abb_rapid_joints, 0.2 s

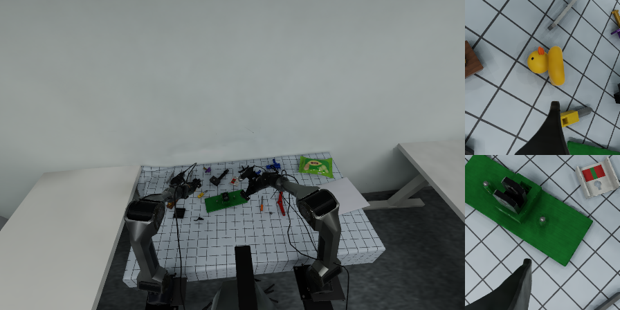R joints 25 112 -68 25 26 -40, 392 -77 138, 33 34 -88, 69 -72 -2, 100. L joints -9 111 -57 -1 3 -44, 445 224 98, 59 -11 -80, 42 -80 42, 65. Camera -113 7 984, 66 -1 -75, -5 -100 -3
T_ROB_R: MoveAbsJ [25.3,111.9,-68.3,24.9,26.5,-40.0], vmax, fine, tool0;
T_ROB_R: g_MoveTo 100.4;
T_ROB_L: MoveAbsJ [-9.4,111.3,-56.8,-0.6,2.9,-44.3], vmax, fine, tool0;
T_ROB_L: g_MoveTo 65.2;

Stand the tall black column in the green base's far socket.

T_ROB_L: MoveAbsJ [-9.0,113.0,-57.2,6.2,-2.8,-39.3], vmax, fine, tool0;
T_ROB_L: g_MoveTo 73.8;
